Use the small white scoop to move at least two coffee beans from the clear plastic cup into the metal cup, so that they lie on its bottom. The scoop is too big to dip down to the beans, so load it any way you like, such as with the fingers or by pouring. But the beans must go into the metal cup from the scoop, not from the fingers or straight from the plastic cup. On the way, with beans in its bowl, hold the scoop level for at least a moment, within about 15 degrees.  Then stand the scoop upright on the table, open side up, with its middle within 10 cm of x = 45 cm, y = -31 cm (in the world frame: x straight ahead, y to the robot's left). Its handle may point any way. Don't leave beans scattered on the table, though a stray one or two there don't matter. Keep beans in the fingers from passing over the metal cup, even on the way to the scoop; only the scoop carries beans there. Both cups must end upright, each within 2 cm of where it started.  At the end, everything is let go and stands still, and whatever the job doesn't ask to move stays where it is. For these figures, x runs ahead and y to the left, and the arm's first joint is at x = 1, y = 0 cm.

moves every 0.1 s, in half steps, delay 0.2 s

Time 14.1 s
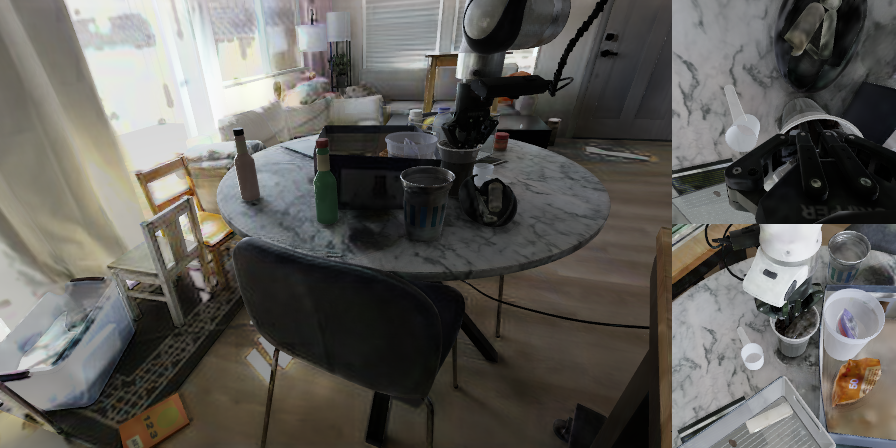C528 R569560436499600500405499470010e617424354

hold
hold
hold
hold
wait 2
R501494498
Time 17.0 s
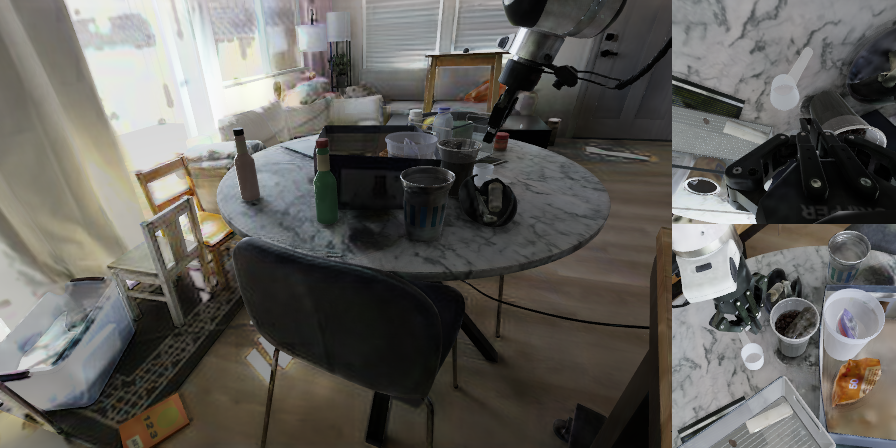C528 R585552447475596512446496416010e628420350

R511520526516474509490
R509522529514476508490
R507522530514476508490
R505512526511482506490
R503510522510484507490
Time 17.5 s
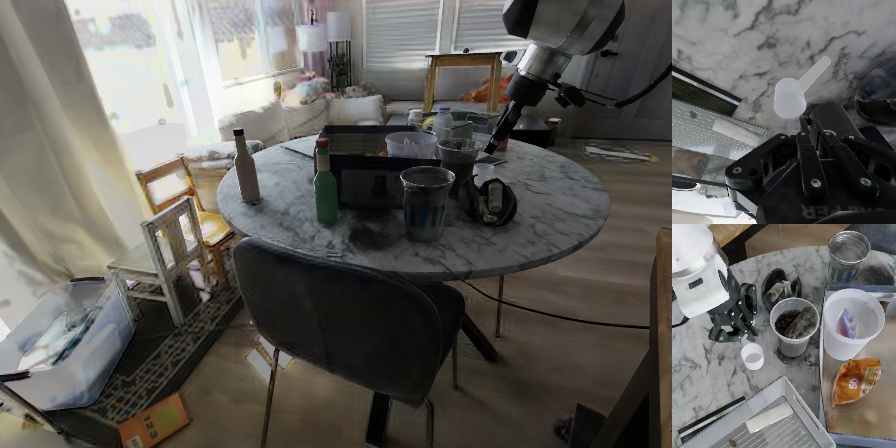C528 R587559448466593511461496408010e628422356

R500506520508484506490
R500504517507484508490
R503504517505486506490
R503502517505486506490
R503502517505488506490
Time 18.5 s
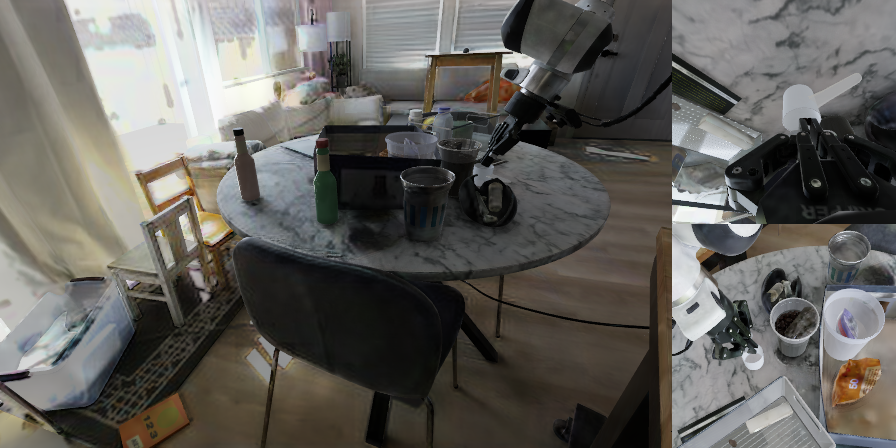C528 R587567451458590507479498402010e628427364

R503482510
R504482508
R504484508
R505486504
R503488500
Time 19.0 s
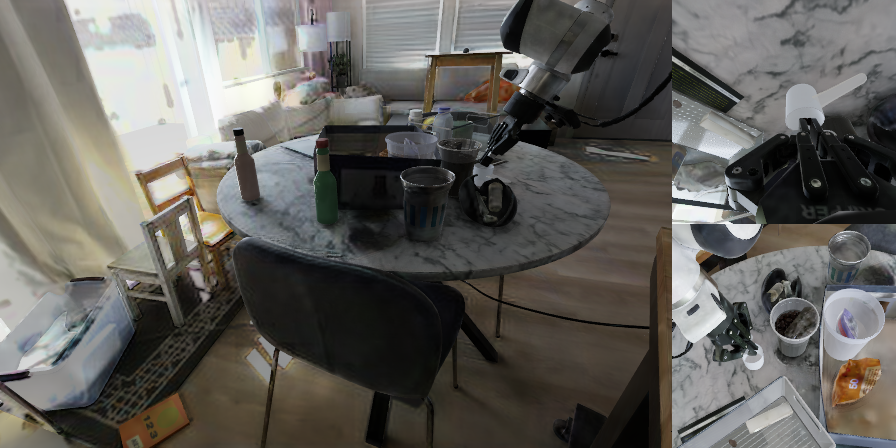C528 R587567452457590508480499402010e628428365

R502490497
R502494494
R503498492
R503502492
R505502494
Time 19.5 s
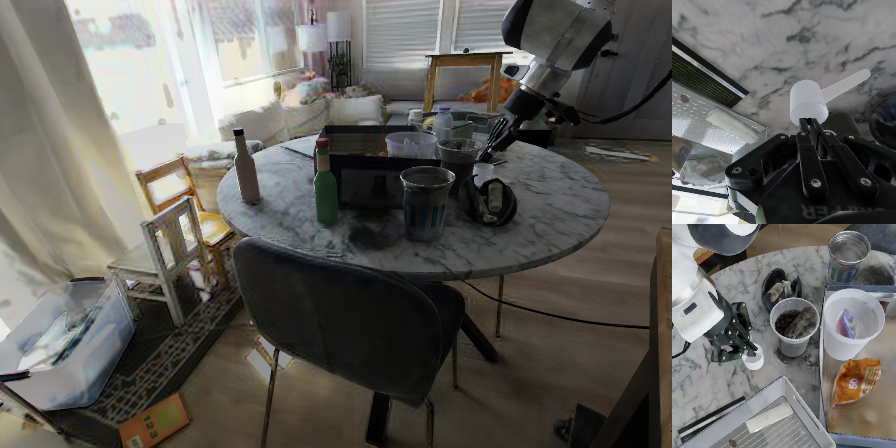C528 R587565453457590509480500402010e628427364

R504502495
hold
hold
hold
hold
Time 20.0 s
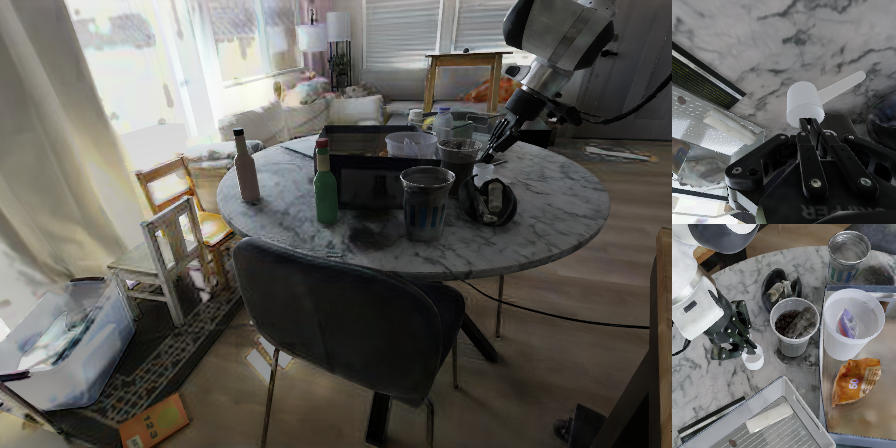C528 R588566452457590508480500402010e628427364

hold
R498508503
R495514504
R495514504500500500540
R495514504500502500540
R496512505500502500540
R498512506500502500540
R497512508500502500536
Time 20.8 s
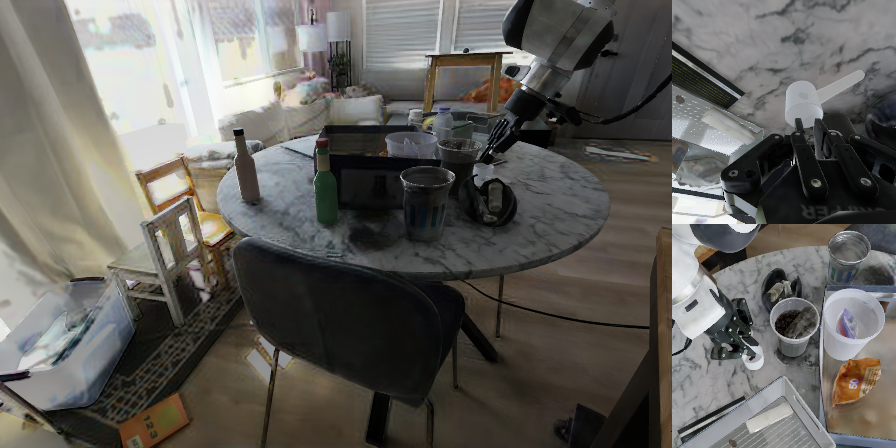C528 R587566452457590508480500402025e628427364

R497512508500502500527
R497512508500502500518
R497510508500502500508
R497506508
R496502509
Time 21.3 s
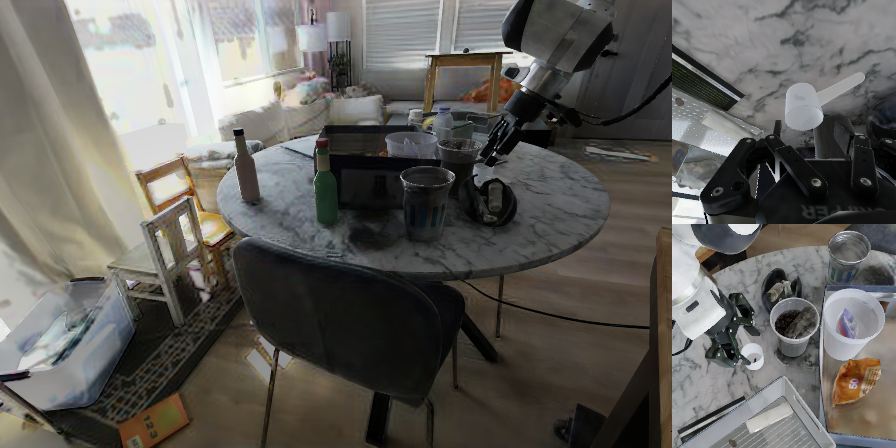C528 R587567451457590508480500402065e628427364

R496498509
R495498506
hold
hold
hold
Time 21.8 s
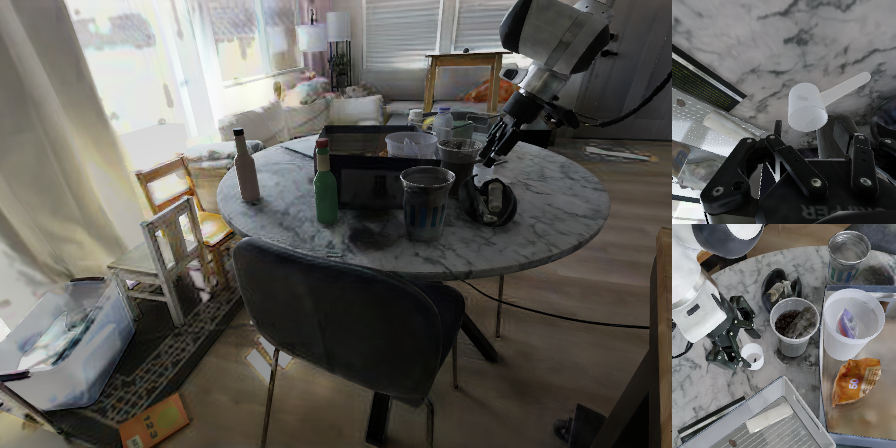C528 R587567453457590509479500402065e628428365

R500508497
R502514497
R502518497
R503516500
R502516501
R500516503
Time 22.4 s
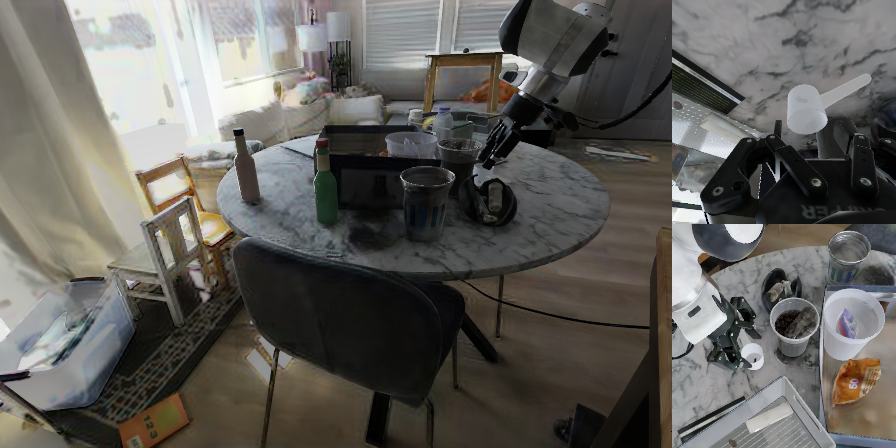C528 R587569452457590509479499402065e628428366

R500518503
R503514502
R503510502
R503504502
R502500504
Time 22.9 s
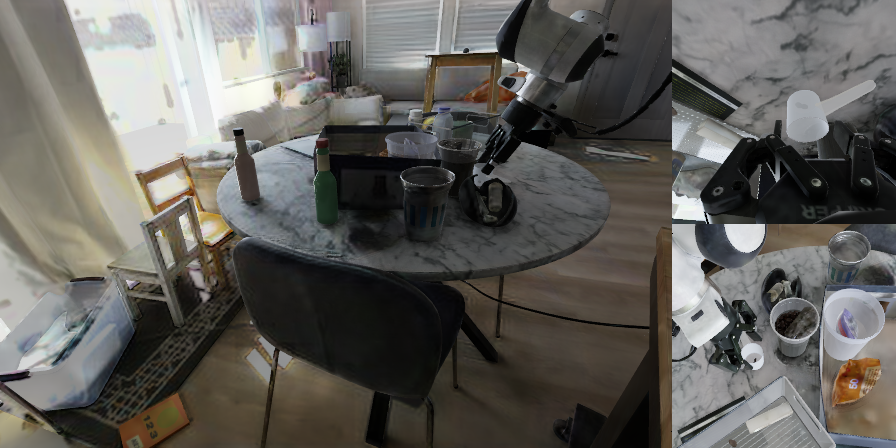C528 R587572452457590508479499402065e627430368

R503498502
hold
hold
hold
hold
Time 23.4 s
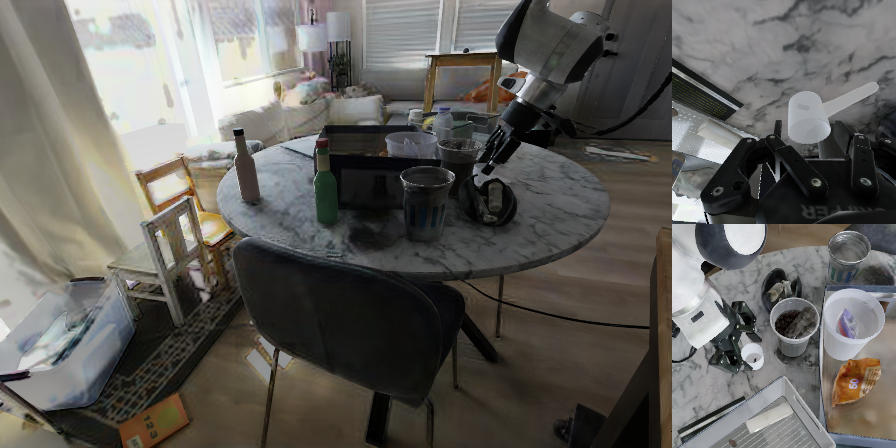C528 R587572452457590509479500402065e627430368

hold
hold
R498500499500500500460
R500500497500500500460
R501500498500500500460
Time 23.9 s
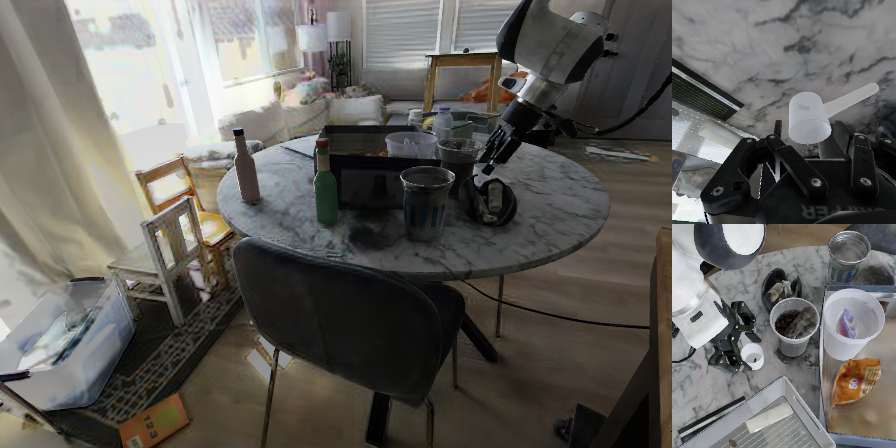C528 R587572453457590509479500402063e627430368

R501498498500500500460
R501498498500500500460
R501498498500500500460
R501484498500500500460
R501472498
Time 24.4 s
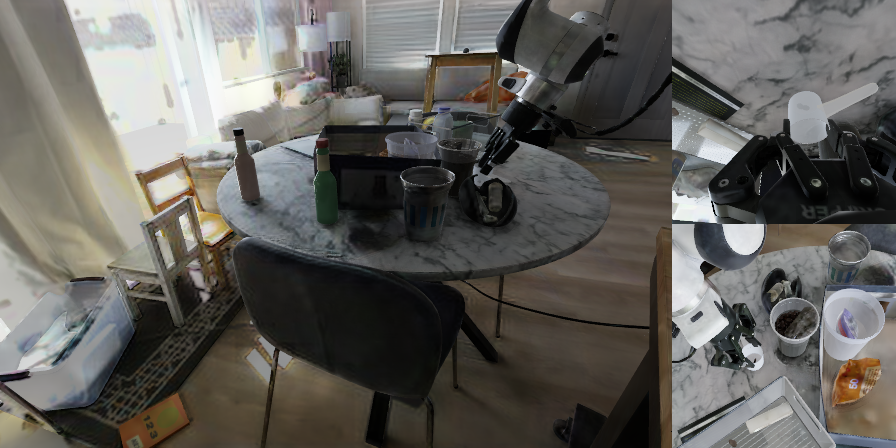C528 R587572453457590509479500402047e627430368

R501440498
R502410497
R503380492
R503362482
R505394474493500500490
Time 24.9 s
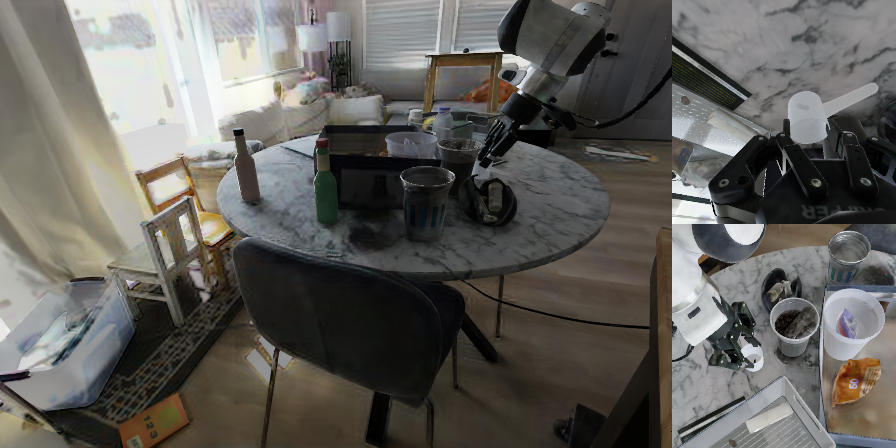C528 R587566455457590511479502402047e628428365

R505432469493500500490
R507470468491500498490
R505494469491500496490
R506502472491500496490
R505500476492500497490
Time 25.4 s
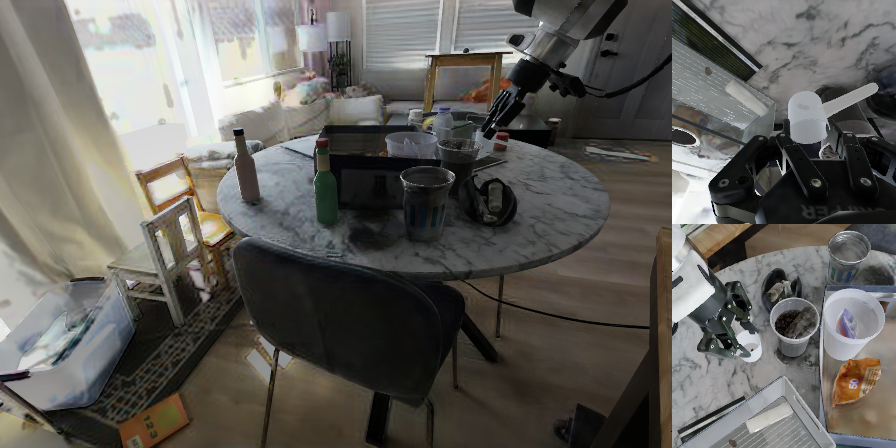C528 R586550456456589512479503402047e631422356

R503496482494500498490
R501492488
R502492494
R500494497
hold
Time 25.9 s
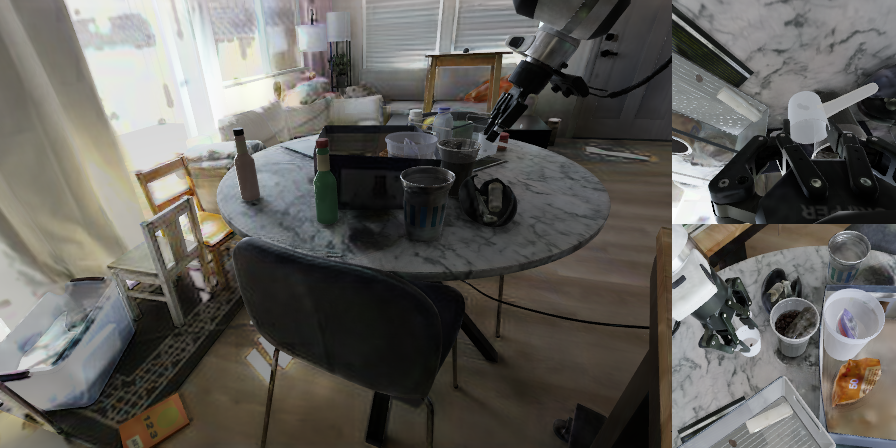C528 R587551453457590509479500402047e631421355

hold
hold
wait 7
R502494477500512497490
R507486450498526493490
R507478423498538489490
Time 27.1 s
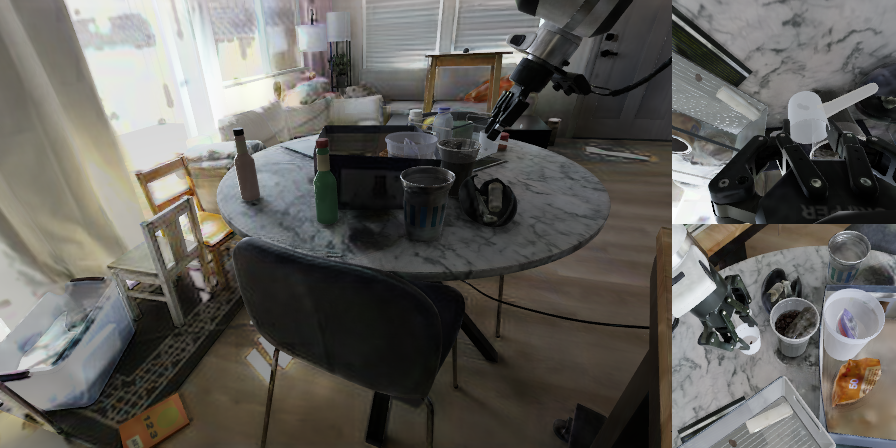C528 R587550452457590509479500402047e631421354

R506468405498546486490
R504468421501536488490
R501468431502532491490
R500472446502528494490
R500478450502530494490
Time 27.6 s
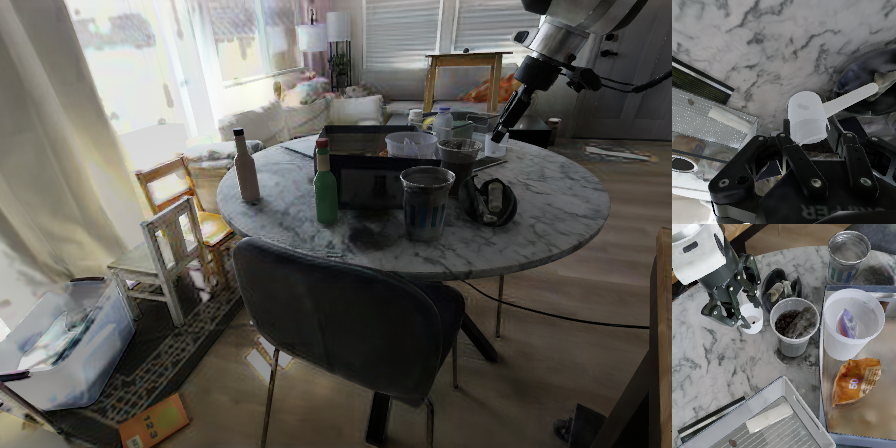C528 R586549441465593513460498409047e632417345

R495482449500530493490
R487482451500530493490
R481482451500530493490
R477482453502530494490
R474482454502530494490
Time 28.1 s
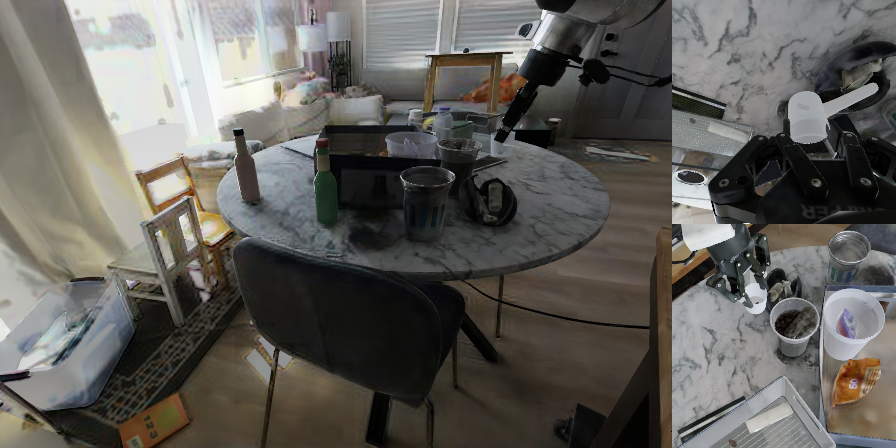C528 R585546431473595515445497417047e635414336

R473482455502530494490
R472482460501530496490
R473482463499530494490
R475482467499530494490
R475484467498530493490
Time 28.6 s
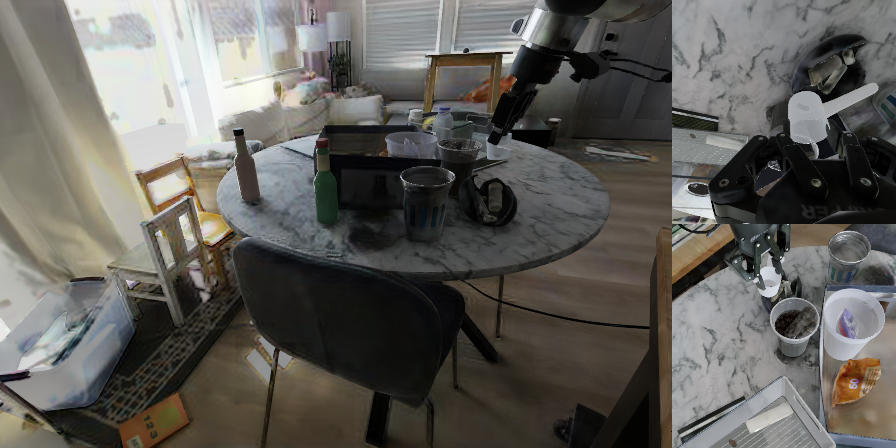C528 R578545422480596517431499428047e636413330

R475484467495530494490
R474484468493530492490
R473482470492528494490
R461478469489536492490
R449474468484544491490
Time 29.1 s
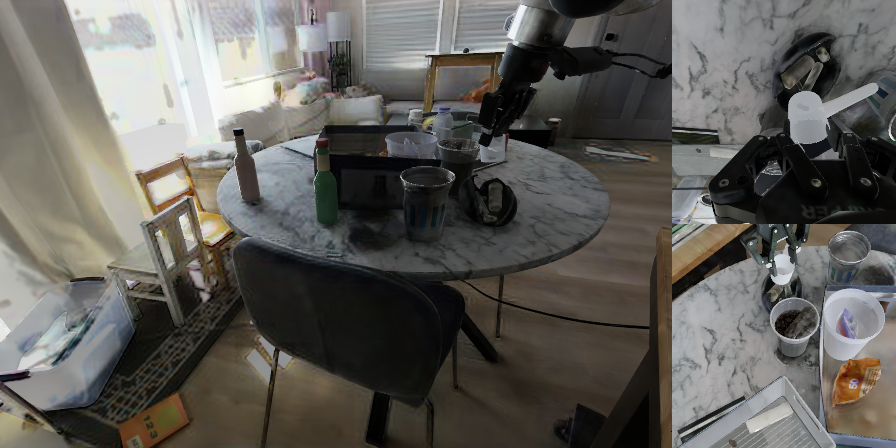C528 R572543415487598518419500441047e635413326

R443472470479548487490
R441470476477550488490
R440474483473550490490
R441480489472550491490
R439486492468550493490
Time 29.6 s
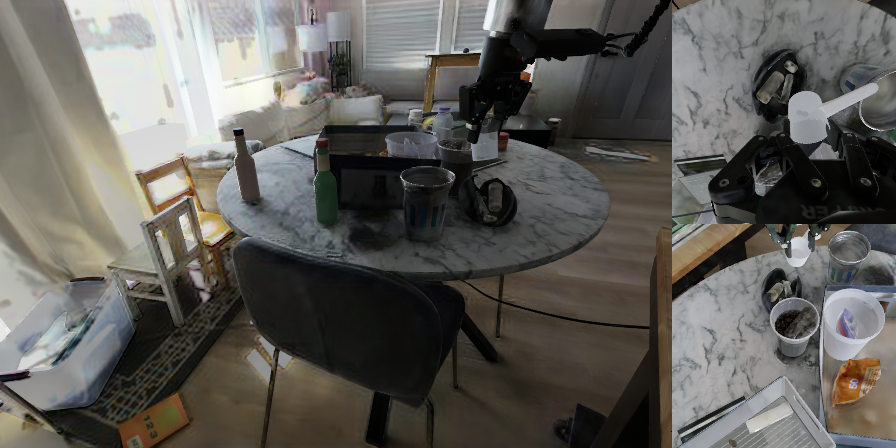C528 R564539407497600509406500465047e633413325

R436490490465548497490
R431492486463548500490
R429492482460548503490
R428494479459548505490
R428494479458548506490
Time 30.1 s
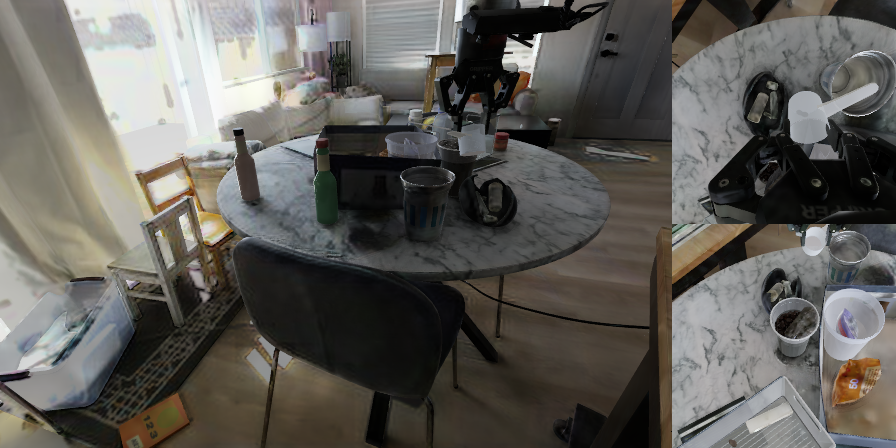C528 R557536404502600493400501495047e630414332

R431496479457548508490
R434498481457546511490
R439500485457546515490
R444502488457546515490
R450502490457546518490
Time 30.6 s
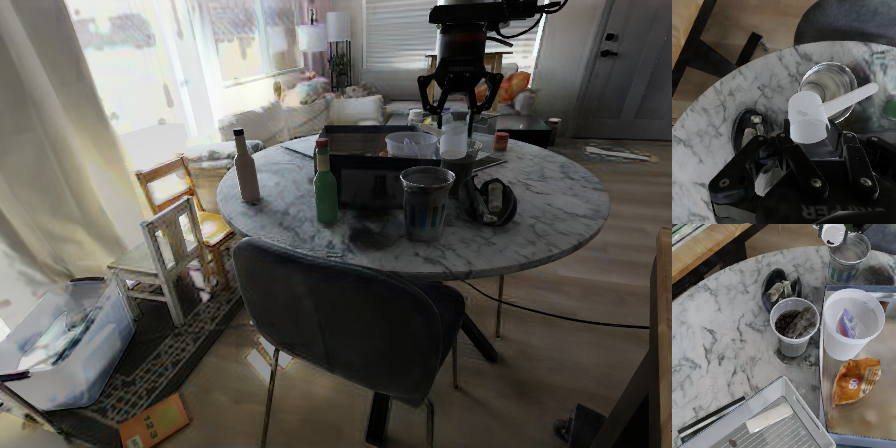C528 R548536399494596472403501523047e626417341

R453502490456544520490
R456502490458544524490
R458500489459542525490
R462500487461542526490
R467502483461542529490
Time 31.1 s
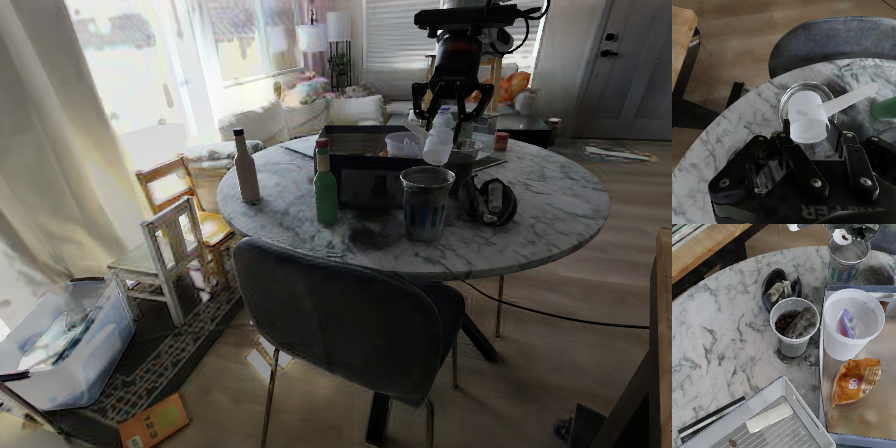C528 R542537396474585454413500549047e625419347

R471502481463540530490
R476502482466540532490
R479500485468540536490
R482500487470540537490
R487500488472540539490
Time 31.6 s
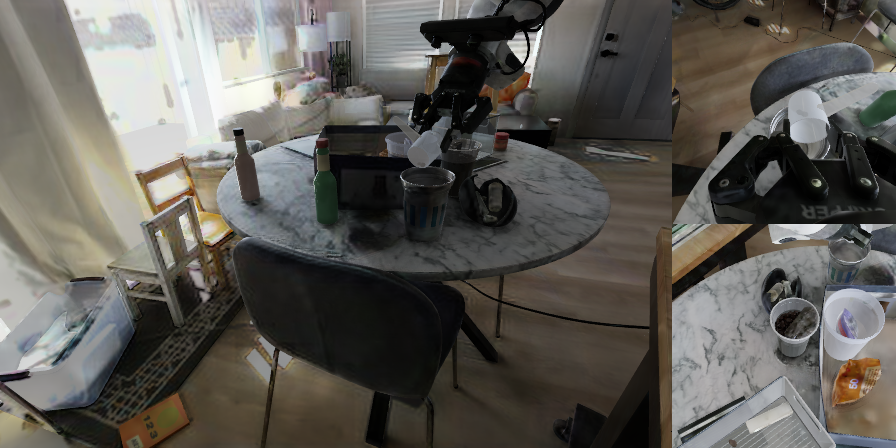C528 R536538393450568447428501570047e626420351

R490500490473538540490
R492498494475538541490
R496498499476540542490
R496500505480540545490
R498502509482540544490
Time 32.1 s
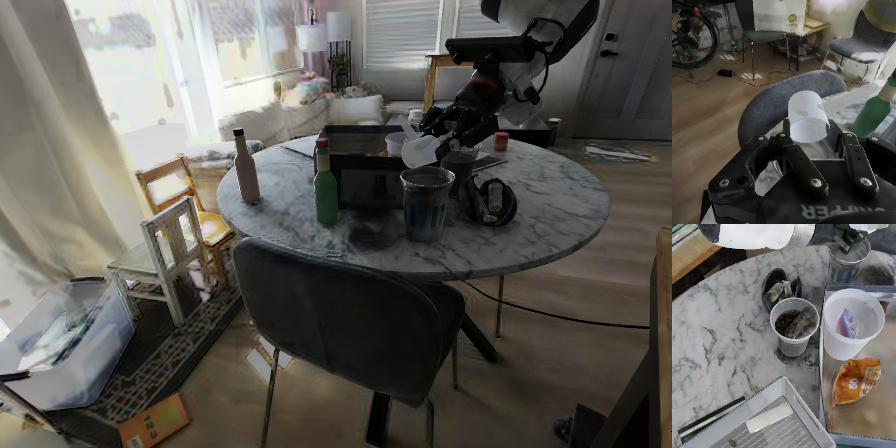C528 R534539389425545452446501584047e628421353

R501504513484540545490
R501506516484540545490
R500508520486542547490
R501510523487542548490
R501510523492532534490
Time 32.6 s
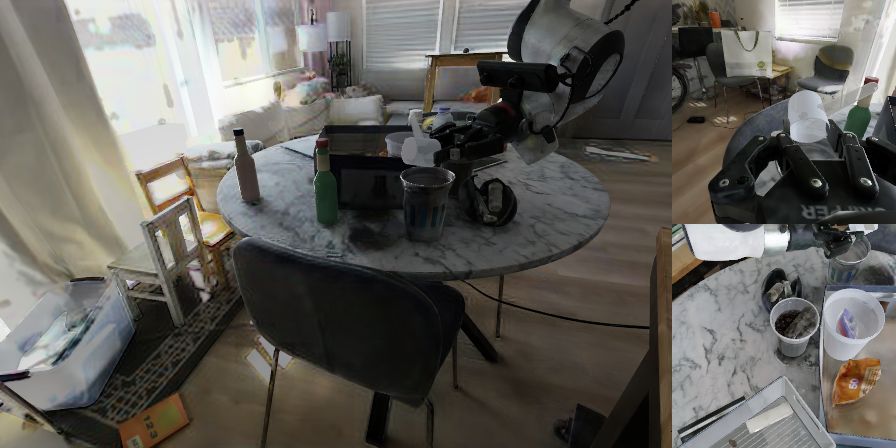C528 R534540388408518466466501594047e630424360

R501508523496522522490
R499502522499514512490
R496494522501510508490
R496492522502508504490
R497494520502508504490
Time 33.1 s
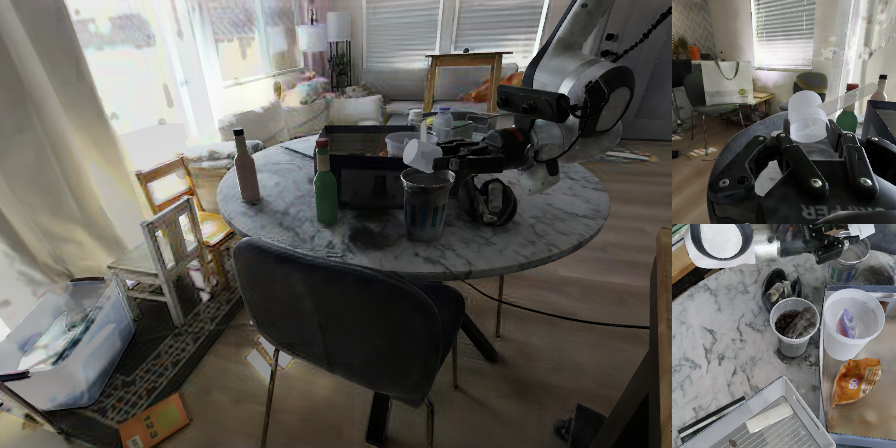C528 R534542388402502478478501598047e631430369

R498496516500506503490
R499498512
R498500506
hold
hold
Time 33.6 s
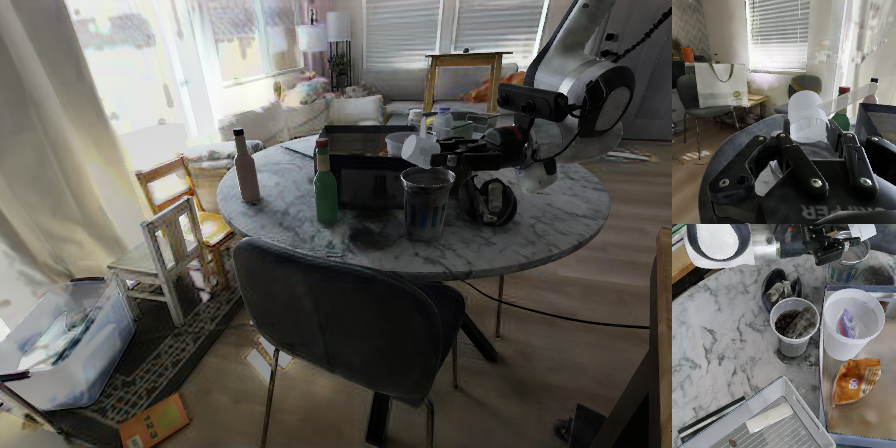C528 R534541391402500481481500598047e631430369

hold
hold
hold
hold
hold
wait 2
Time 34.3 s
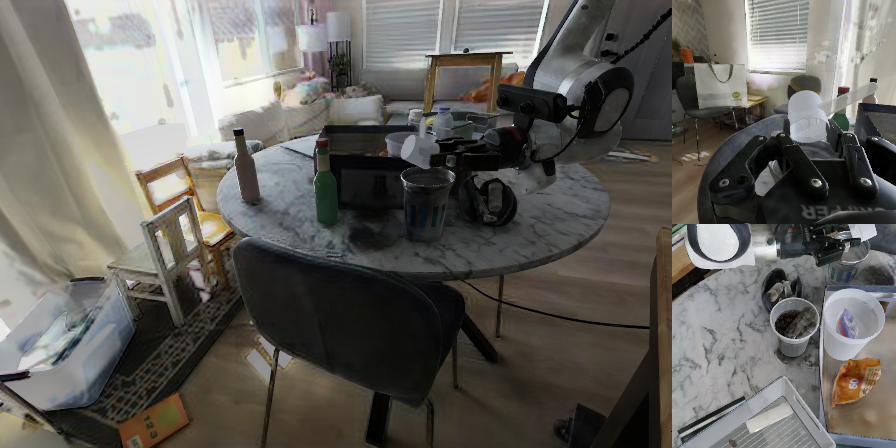C528 R534541391402500481481501598047e631430369

hold
R523494512504496488490
R543490522505494476490
R567486534509488464490
R585482540510486453490
R594482544513484445490
R597482544514484441490
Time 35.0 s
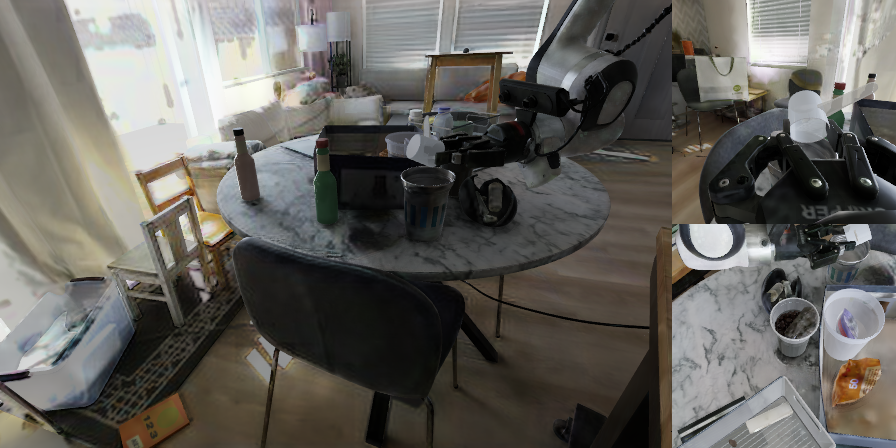C528 R538541395402507479479500598047e633428366

R571486528510488453490
R571492528512488454490
R577500530511488451490
R567506524510490460490
R571504535512490457490
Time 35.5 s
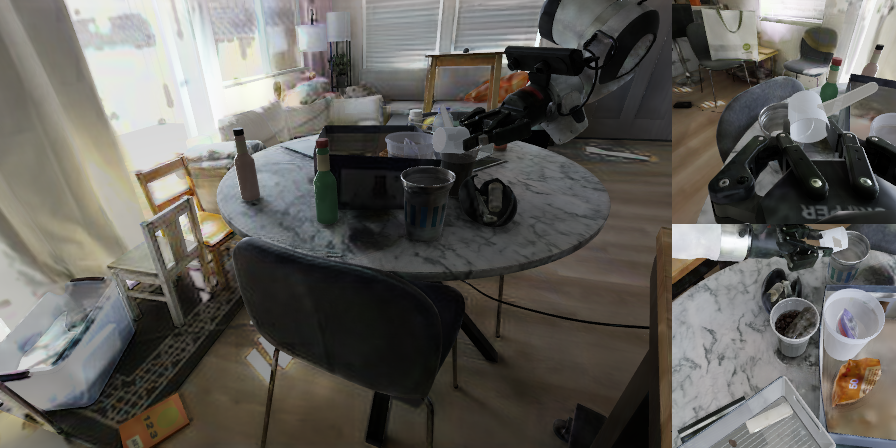C528 R552539402410534472470499595047e635420353

R579506538514490453490
R566504531511492461490
R570502537515492459490
R576504541516490455490
R565504533514492461490
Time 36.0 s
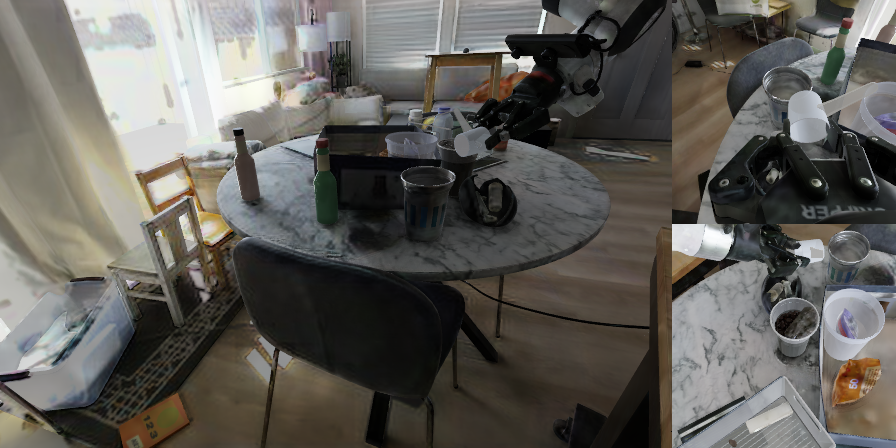C528 R564541408422555470463499593047e636418348

R568502540517492460490
R575506543519490457490
R562504534516494465490
R566506539518492461490
R574508542522490457490
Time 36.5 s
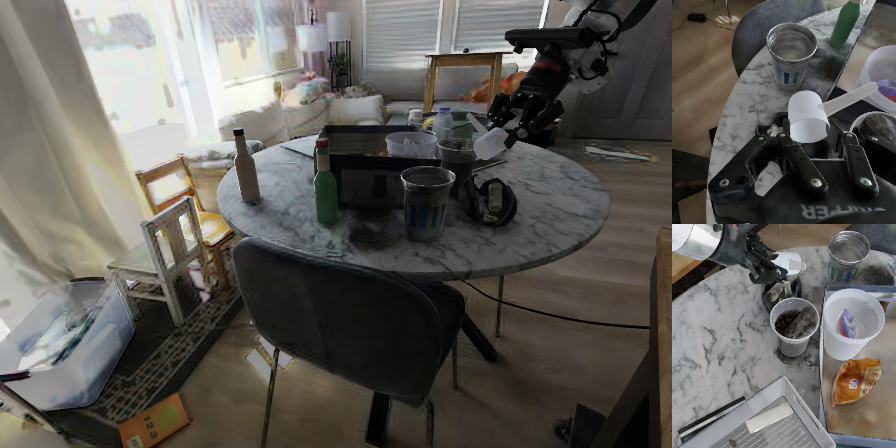C528 R576544414439574471456500590047e636417345

R559504534519492464490
R562504538520492463490
R568508543525492459490
R580514549530490453490
R582514551531490451490
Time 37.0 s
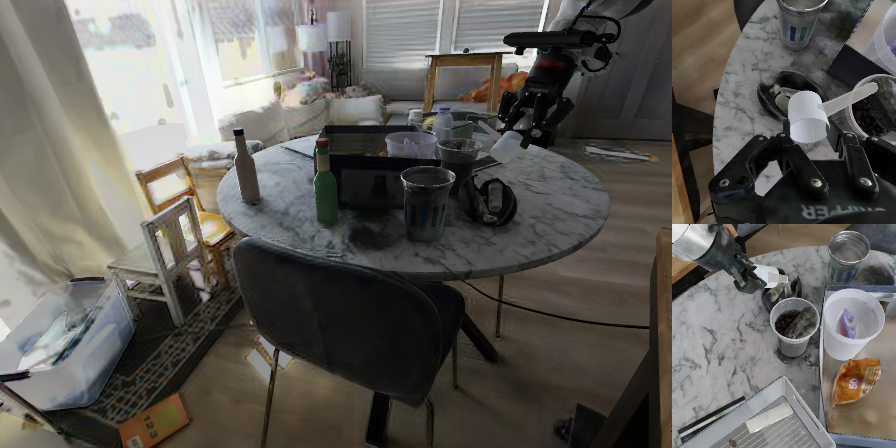C528 R587547420458588475450501587047e636416344

R582518548533490452490
R581522545534488451490
R578526540536488452490
R572530538537490453490
R555528530531492461490
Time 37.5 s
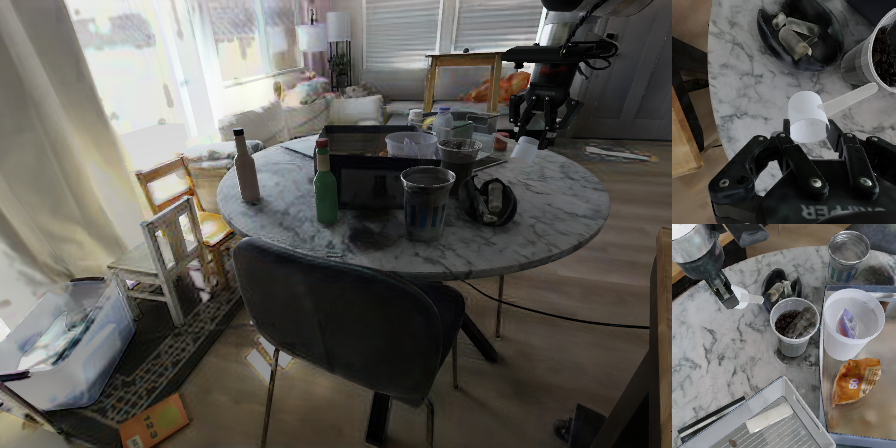C528 R602552430488599490443501582047e636416344

R541524525527494470490
R531520523523494475490
R528518523524494478490
R523518519523494479490
R520520517523494479490
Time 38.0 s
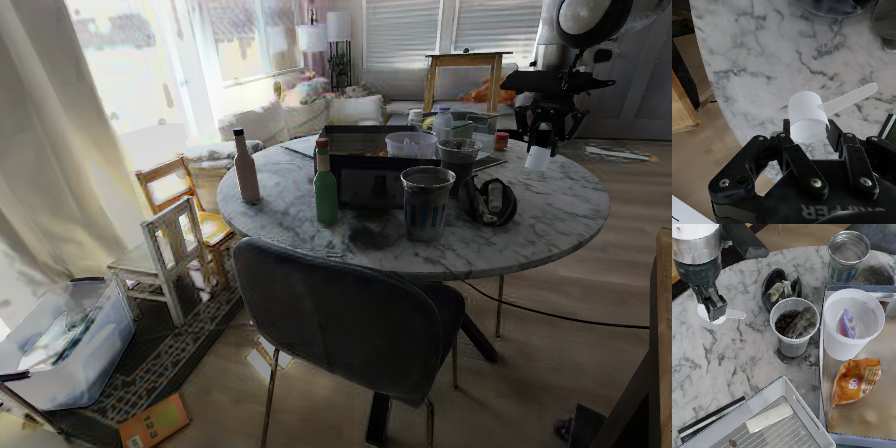C528 R612557435512599506439502579047e636417346

R517520515521494481490
R515522516521494481490
R514530515523494479490
R511534516521494481490
R507536515520494483490
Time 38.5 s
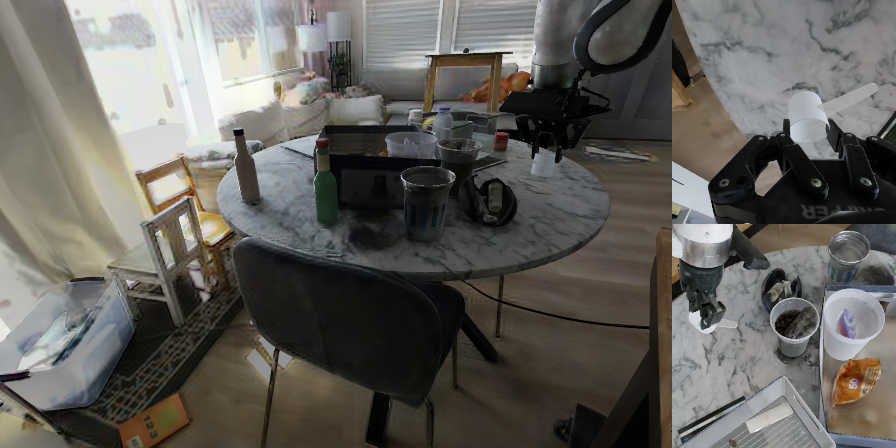C528 R618561437526595518437502577047e635418350

R499532514514496491490
R494526515511496496490
R491520516507498500490
R491516516506498502490
R489516514504496501490
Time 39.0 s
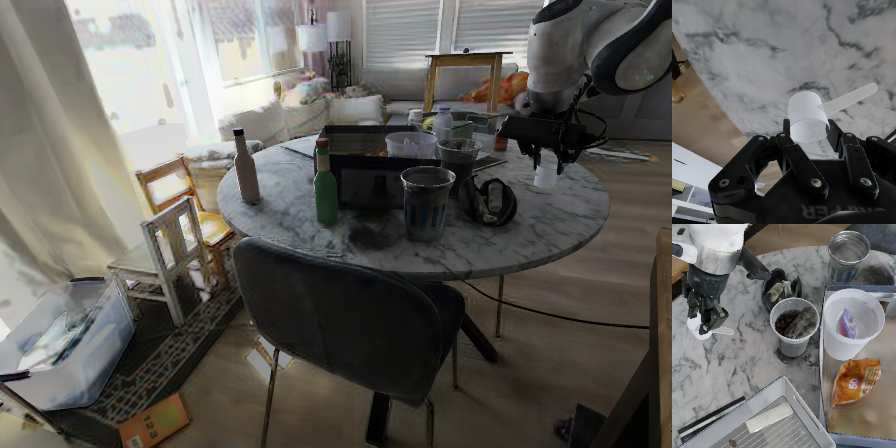C528 R620568437534590526436502577047e633421355

R489516514504496501490
R489516514504496501490
R488510513506496502490
R488506513505496504490
R489502512505496504490
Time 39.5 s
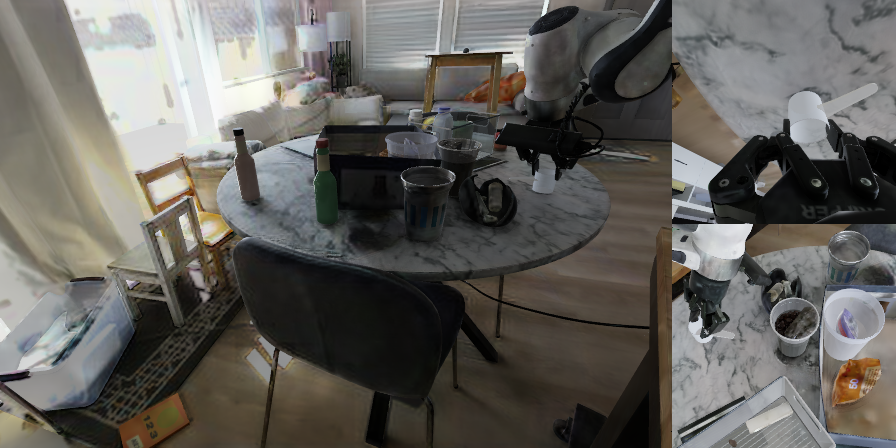C528 R620571438535590526436503577047e633422358

R490502510
R491502508
R490502507
R491502506
R492502504
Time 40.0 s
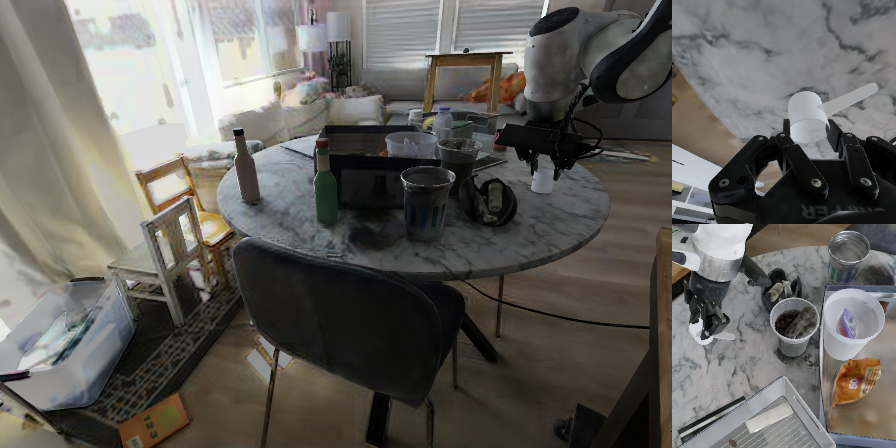C528 R620572439534590527435501576047e632423358

R495502504
hold
hold
hold
hold
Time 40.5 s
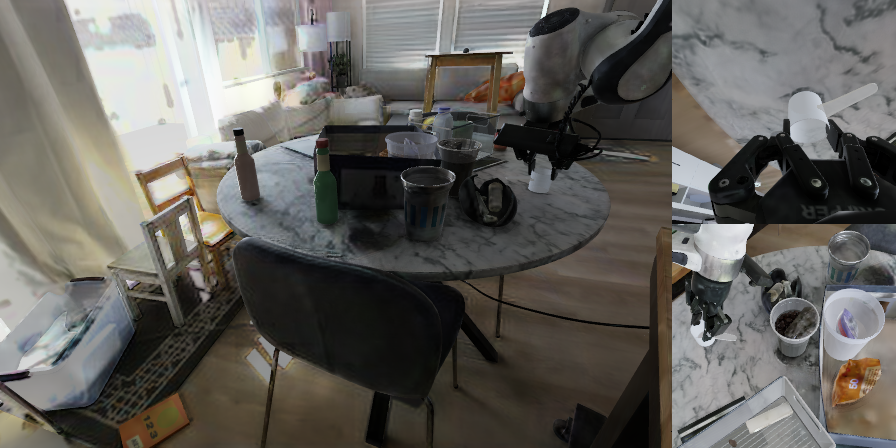C528 R619572440533590529434500576047e632423358

hold
R501502498500500500521
R501500498500500500521
R500498497498500499521
R501494498498500499515
R495458496500500500505
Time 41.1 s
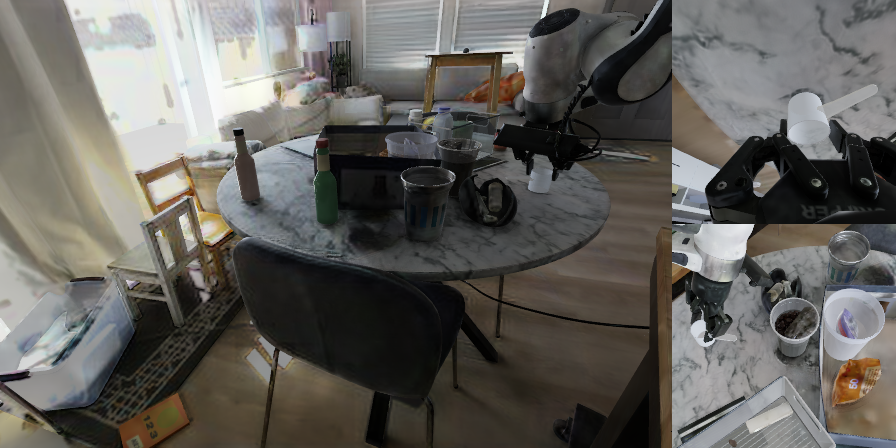C528 R619572439533590529434500576058e632423358

R490424493
R482382484
R479346475
R492368467499500494500
R504406461499498492500
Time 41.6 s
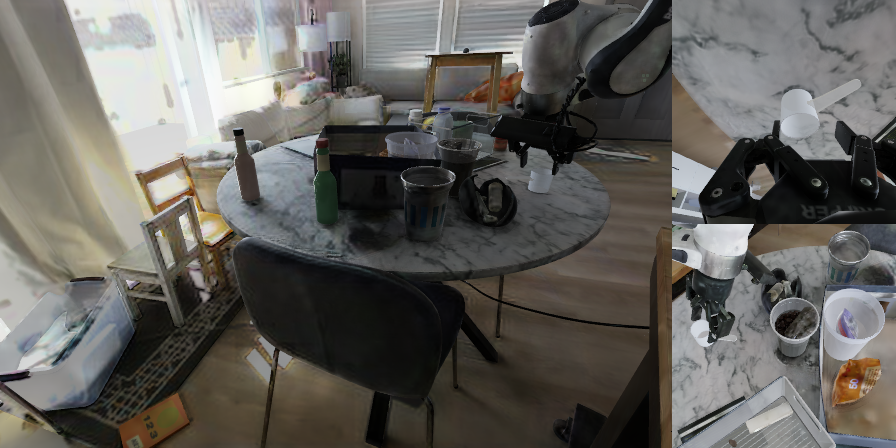C528 R616567441531591529435498576068e632421355

R515448459496500492500
R520476463495500494500
R518486469494500495500
R516484475494500495500
R513482479496500495500
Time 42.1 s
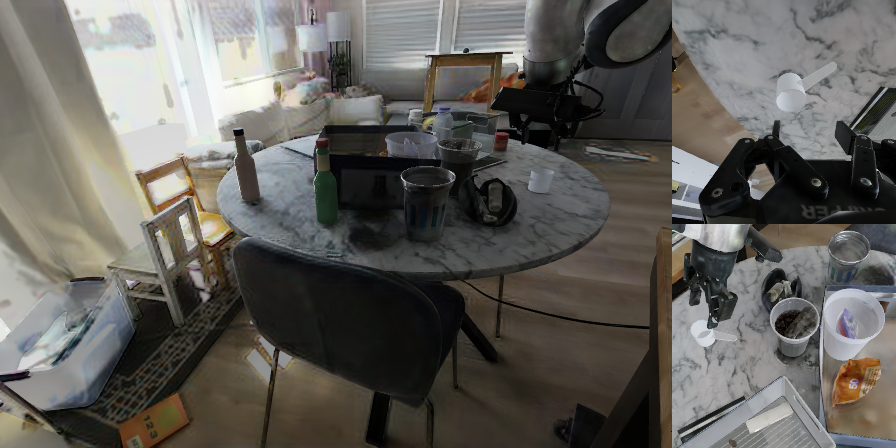C528 R614554439531590530435497576068e634417344

R509482487
R506488492
R502494497
hold
R500504503
